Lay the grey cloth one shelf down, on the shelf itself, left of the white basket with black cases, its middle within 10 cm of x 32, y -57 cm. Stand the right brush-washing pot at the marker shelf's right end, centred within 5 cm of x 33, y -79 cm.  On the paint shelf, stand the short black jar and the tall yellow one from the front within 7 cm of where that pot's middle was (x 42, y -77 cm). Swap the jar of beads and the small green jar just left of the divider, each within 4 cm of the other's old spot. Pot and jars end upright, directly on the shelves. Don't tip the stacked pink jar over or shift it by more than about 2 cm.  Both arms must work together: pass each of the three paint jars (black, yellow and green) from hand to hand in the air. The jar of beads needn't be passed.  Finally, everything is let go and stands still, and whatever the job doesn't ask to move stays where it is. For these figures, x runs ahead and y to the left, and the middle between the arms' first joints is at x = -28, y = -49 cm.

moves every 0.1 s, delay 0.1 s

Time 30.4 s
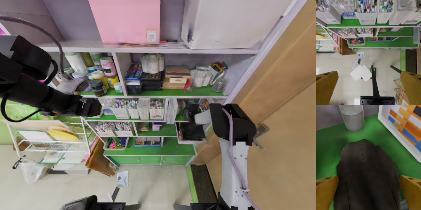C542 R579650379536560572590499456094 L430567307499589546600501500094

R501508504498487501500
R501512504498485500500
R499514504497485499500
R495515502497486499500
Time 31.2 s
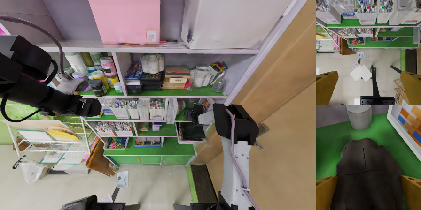C542 R580652381523560576595501470094 L430567307499589546600501500094

R497518497496496499500
R497518495496497499500
R497518495496497499500
R497518494496497499500
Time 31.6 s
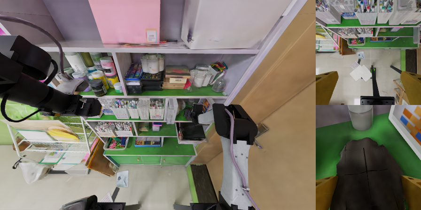C542 R580652382523560576596501470094 L430567307499589546600501500094

R497517494496497499500
R497517494495497499500
R497517494495497499500
R497516494496498499500
R497515493496498499500
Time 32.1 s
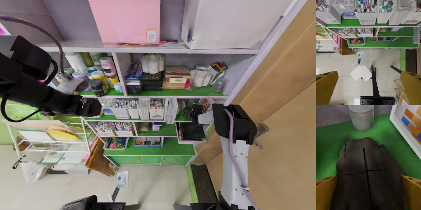C542 R580652383523560577596500472094 L430567307499589546600501500094

R497515493496498500500
R497515493496499500500
R497515493496499500500
R498514493496499500500
R497514493496499500500
R498514493496499500500
R498514493496499500500
R497514493496499500500
R497514493496499500500
R498514493496499500500
R498514493496499500500
R498513493496499500500
R497513493496499500500
R498514493496499500500
R497513493496499500500
R497514493496499500500
R497514493496499500500
R497514493496499500500
R498514493496499500500
R498513493496499500500
R498513493496499500500
R497513493496499500500
R498513493496499500500
R497513493496499500500
R497513493496499500500
R498513493496499500500
R498513493496499500500
R497513493496499500500
R497513493496499500500
R497513493496499500500
R497513493496499500460
R498513493496499500460
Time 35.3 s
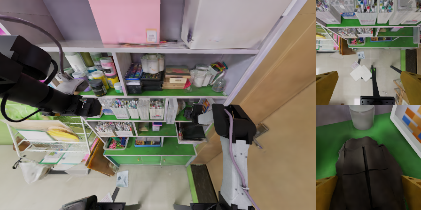C542 R580653383522560577596501472074 L430567307499589546600501500094

R498513493496499500460
R500511493496500499460
R501511493496500499460
R502513491496501498463
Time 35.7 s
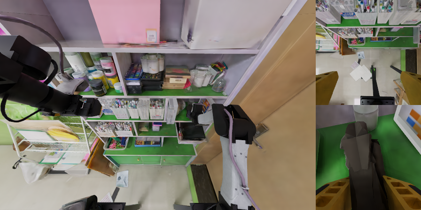C542 R579652384519559578597503474038 L430567307499589546600501500094

R502513491496501498464
R502514490495501498464
R502510489495501498490
R502504489497501498490
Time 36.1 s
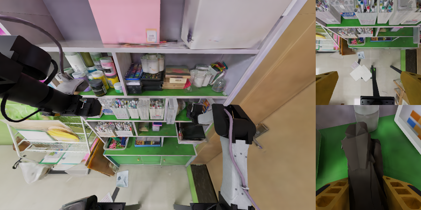C542 R579652384519559579597503475036 L430567307499589546600501500094

R502494487498502497490
R501484485500502497490
R501476481501502496490
R500469481502502496490
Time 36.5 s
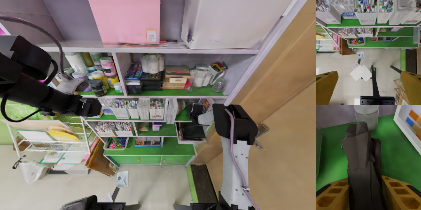C542 R579651381519560578597502474034 L430567307499589546600501500094

R500466485503502496490
R500463490505502496490
R501464496506502496490
R501464501507501497490
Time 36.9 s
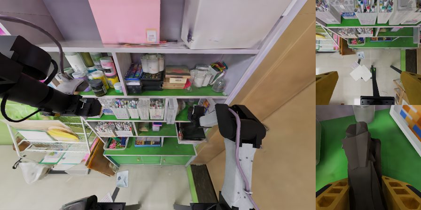C542 R579651375520562576597501474034 L430567307499589546600501500094

R500464504507501497490
R500464505507501497490
R500464505507501497490
R500464505507502497490
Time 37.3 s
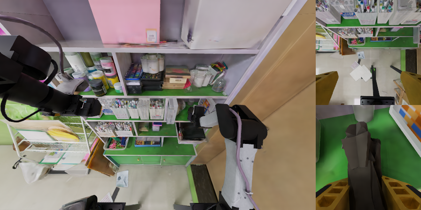C542 R579651374521562575597499474033 L430567307499589546600501500094

R500465507508501498490
R499468509508501499490
R499475508506500499490
R499486505504500500490
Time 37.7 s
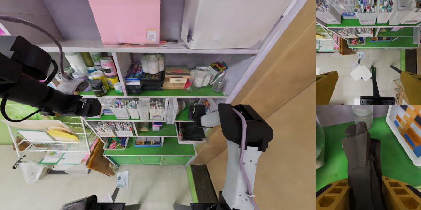C542 R579644375523559578596499473033 L430567307499589546600501500094

R499494504
R500497503
R500498502
R500498502
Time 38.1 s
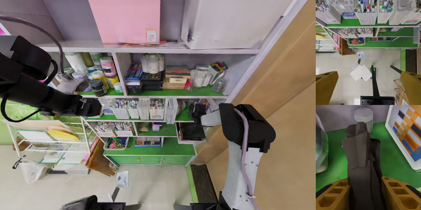C542 R579643375523558578596499473033 L430567307499589546600501500094

R500498502
R500499502
R500498502
R500498502
R500499501
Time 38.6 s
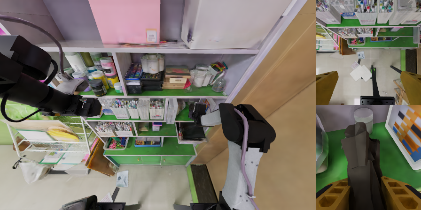C542 R579643375523558579596499473031 L430567307499589546600501500094

R500499501
R499499501
R499499501
hold
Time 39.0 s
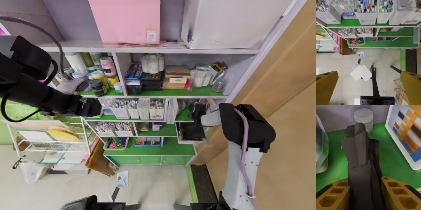C542 R579643375523558579596499473031 L430567307499589546600501500094

hold
hold
hold
hold
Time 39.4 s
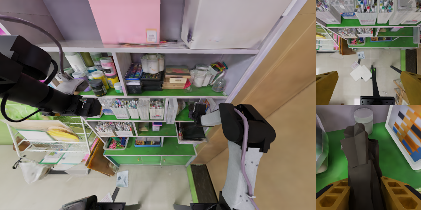C542 R579643375523558579596499473031 L430567307499589546600501500094

hold
hold
hold
hold
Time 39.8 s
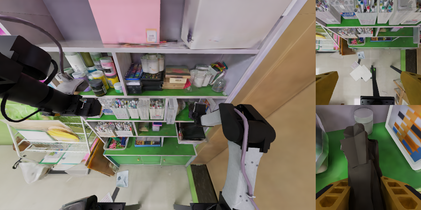C542 R579643375523558579596499473031 L430567307499589546600501500094

hold
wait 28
R499497495
R498495491
R495489479
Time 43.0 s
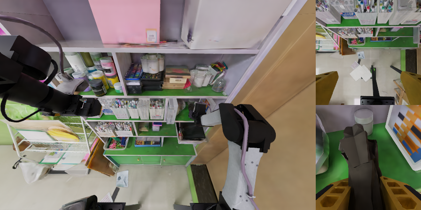C542 R579641376523557579596499473030 L430567307499589546600501500094

R492488466
R490494455496498500490
R491500451495496500490
R492506452494495500490
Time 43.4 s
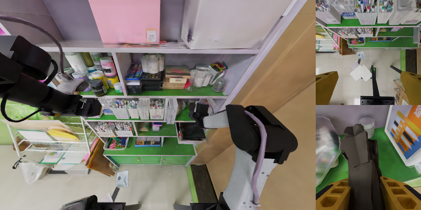C542 R576634366521555581597500475029 L430567307499589546600501500094

R491511451493492500490
R490513451493490500490
R490514448493488499490
R494513460493490498490
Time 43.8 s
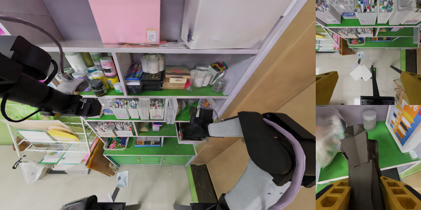C542 R572633352514558580598501482029 L430567307499589546600501500094

R490519462493490498490
R489525460492490499490
R487532455491490499490
R482537462492491499490
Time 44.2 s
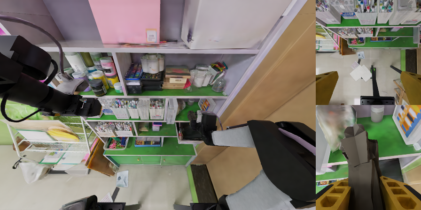C542 R568636342507561579600501490029 L430567307499589546600501500094

R479541470493493498490
R475549473491493498490
R483550473489495498490
R486557471487497498490
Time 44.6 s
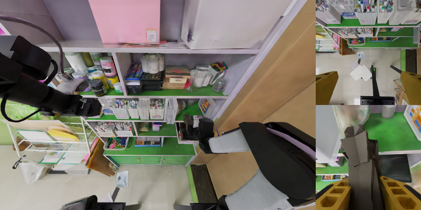C542 R560641339500559581600501499029 L430567307499589546600501500094

R484555474489498498490
R480561473488498498490
R489555471487500498490
R491553473488502497490
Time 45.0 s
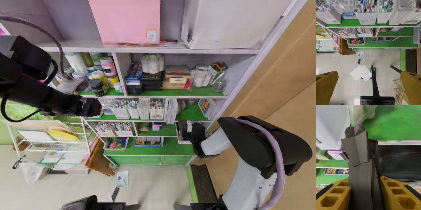C542 R552652337496561579600502504029 L430567307499589546600501500094

R489552476490502497490
R484558476490502497490
R492548478490502497490
R492543485493504497490
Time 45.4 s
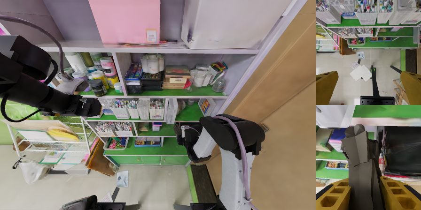C542 R545664333494565576600501507029 L430567307499589546600501500094

R489541492496504497490
R483549491495504497490
R492543486493504497490
R494541490494506497490
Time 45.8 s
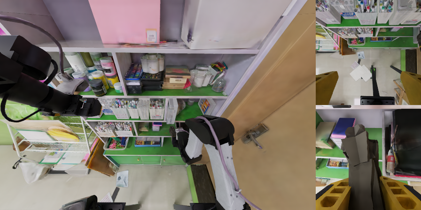C542 R536673335494565576600502507029 L430567307499589546600501500094

R493541496497506497490
R487547498497506496490
R495541491496505496490
R502539499497506496490
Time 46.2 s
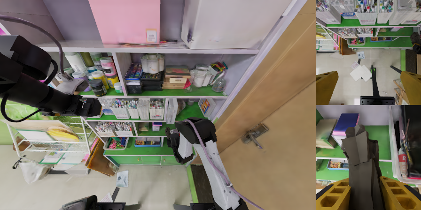C542 R528680338494563578600503506029 L430567307499589546600501500094

R506539508499507495490
R506539512500506495490
R510537513500505495490
R513536517501505495490
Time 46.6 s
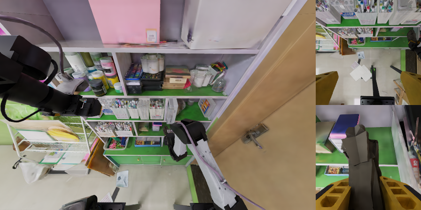C542 R526686347496558581600503502029 L430567307499589546600501500094

R516533516501504495490
R520533519501504494490
R524535521501504493490
R524535519500504493490
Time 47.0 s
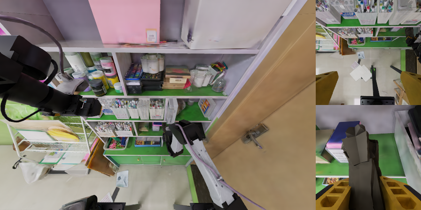C542 R524689360497550586600505500029 L430567307499589546600501500094

R523537518498503493490
R522539519497503493490
R521536509496502493490
R521537508495501493490
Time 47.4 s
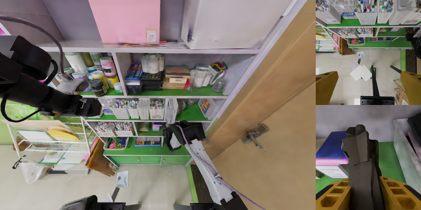C542 R526692372500545589600505498029 L430567307499589546600501500094

R520540512494500494490
R519544518494500494490
R520544518495500495490
R519533511496501496490
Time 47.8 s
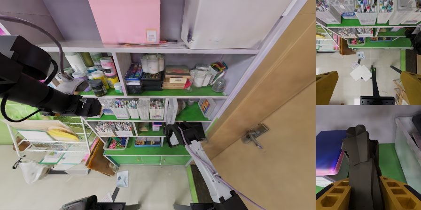C542 R528698381500545589600503498029 L430567307499589546600501500094

R517535503495501496490
R515545496491500495490
R515543492492500495490
R517544489491500495490
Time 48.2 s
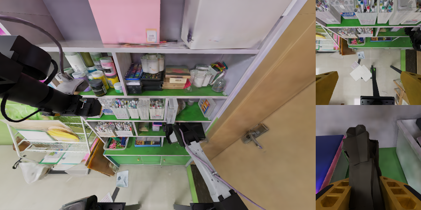C542 R528700387501544590600503498029 L430567307499589546600501500094

R517546487491500495490
R517546487490500496490
R517544485491501496490
R517543484491501496490
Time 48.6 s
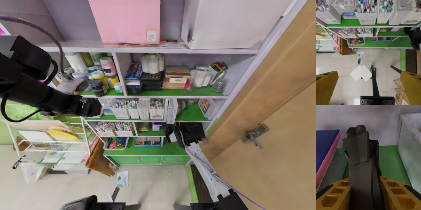C542 R528704389501547588600503498029 L430567307499589546600501500094

R516541485492501496490
R516542484491501496490
R517542484491501496490
R517541483491501496490
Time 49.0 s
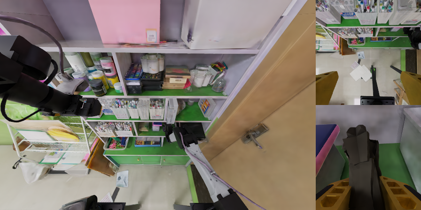C542 R528706390501548588600502498029 L430567307499589546600501500094

R518538483492501496490
R518536482493501496490
R518534481493501497490
R517534481493501496490
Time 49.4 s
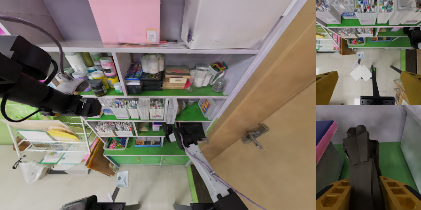C542 R528707390501548587600502498029 L430567307499589546600501500094

R517534481492501496490
R517534481493501496490
R515530483493501497490
R510520488495500498490
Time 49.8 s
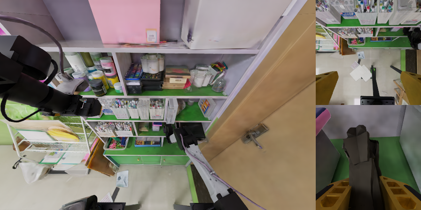C542 R531714386502553585600500497029 L430567307499589546600501500094

R503507495
hold
hold
hold
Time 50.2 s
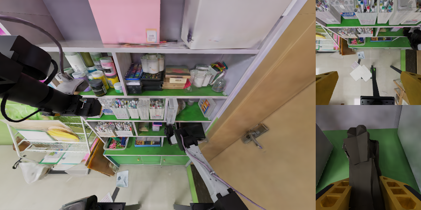C542 R532716385503554584600500497029 L430567307499589546600501500094

hold
hold
hold
hold
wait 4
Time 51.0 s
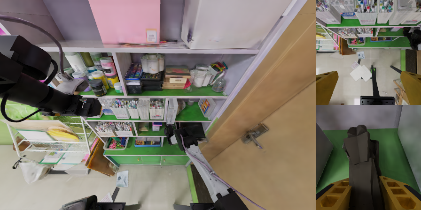C542 R532716385502554584600500497029 L430567307499589546600501500094

hold
hold
hold
hold
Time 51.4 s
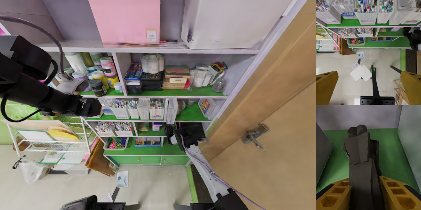C542 R532716385502554584600500497029 L430567307499589546600501500094

hold
hold
hold
hold
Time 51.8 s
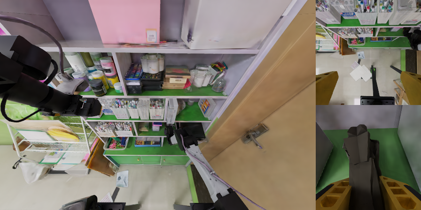C542 R532716385502554584600500497029 L430567307499589546600501500094

hold
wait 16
R500500500501500500535
R500500500501500500535
R500500500500500500526
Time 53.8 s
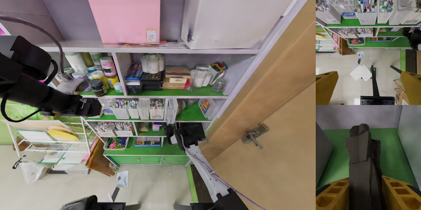C542 R532716385502555584600499498062 L430567307499589546600501500094

hold
R500499502
R500498502
R499492500502500500500
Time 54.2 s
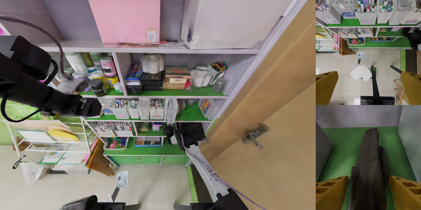C542 R533716384502555583600499498062 L430567307499589546600501500094

R499486499503500500500
R499476497505500500500
R498460502508501500500
R496450511510501500500
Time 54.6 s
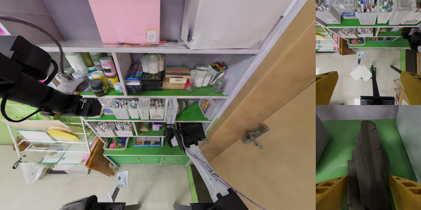C542 R534718378503556583600499497062 L430567307499589546600501500094

R494448515510501500500
R494459515508500500500
R494471512506500499500
R495479510505500499500
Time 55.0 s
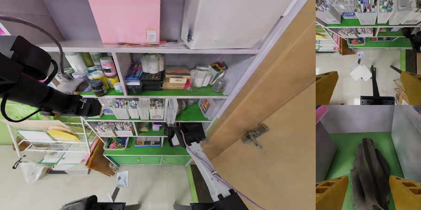C542 R534710380503552586600500497062 L430567307499589546600501500094

R495481509504500499500
R495480510504500499500
R495480510504500499500
R495481510504500500500
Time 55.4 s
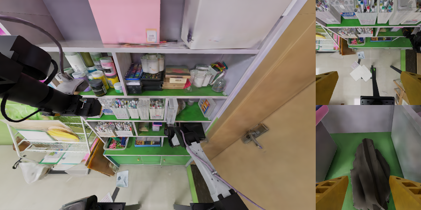C542 R534709380503551586600499497062 L430567307499589546600501500094

R496485509504501500500
R498492505
R500499501
hold
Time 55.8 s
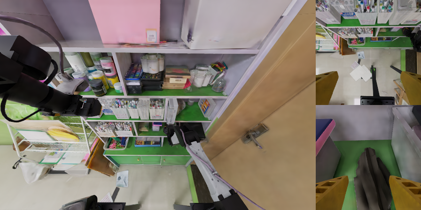C542 R533704382503548588600499497062 L430567307499589546600501500094

hold
hold
R500499495
R499497490
R499493477498500500500
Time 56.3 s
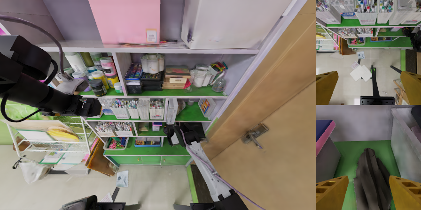C542 R533704380504548588600499497062 L430567307499589546600501500094

R497488468497500500500
R496483464497500501500
R495482463497500501500
R496485463496501502500
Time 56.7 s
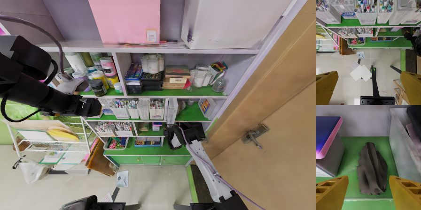C542 R531699370503550586600497499062 L430567307499589546600501500094

R497488460494501502500
R497489459493502502500
R497489458493502502500
R498491471495502503500
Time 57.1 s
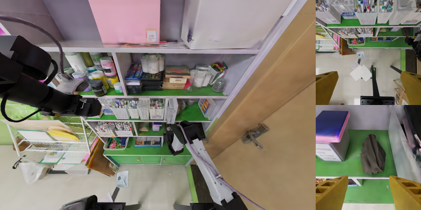C542 R530695356502557582600496500062 L430567307499589546600501500094

R500490471495502503500
R502489467494502503500
R502486460493502502500
R500490472495502503500
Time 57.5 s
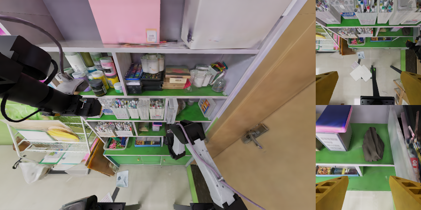C542 R529691345502562578600496501062 L430567307499589546600501500094

R510479474497503503526
R521469470497503502526
R532455474500503502513
R537449483503503502500
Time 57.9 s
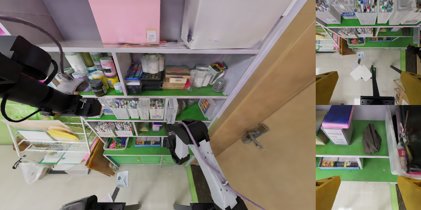C542 R533680335502564577600497500088 L430567307499589546600501500094

R542448489504503502500
R541449489503502501500
R535448490504500501500
R532447492504499500500
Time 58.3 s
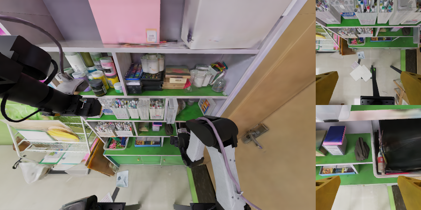C542 R547659333506557582600499493088 L430567307499589546600501500094

R529447494504499499500
R526446496505499499500
R522443499507499500500
R519443500508499500500
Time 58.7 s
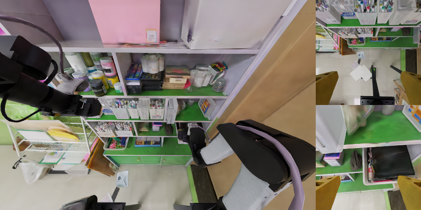C542 R556637333509549586600499490088 L430567307499589546600501500094

R517443502508499499500
R516444503508500499500
R516441507508500499500
R517433513511500500500
